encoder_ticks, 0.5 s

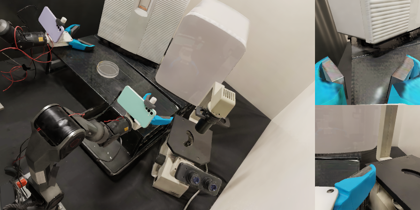R joints 5 87 -31 8 -49 131, 497 -280 206, 99 -8 -7, -9 -99 -7, 121. L joints 0 92 -35 10 -50 135, 523 234 203, 99 -14 -6, -14 -98 -17, 121. Camera -175 -517 859, 69 27 -67, 61 -72 34
2106,3042,1697,2134,1492,3533,121,2046,3100,1655,2166,1481,3582,121

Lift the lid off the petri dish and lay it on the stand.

2155,2908,1759,2065,1592,3558,120,2070,3047,1608,2471,1568,3338,120
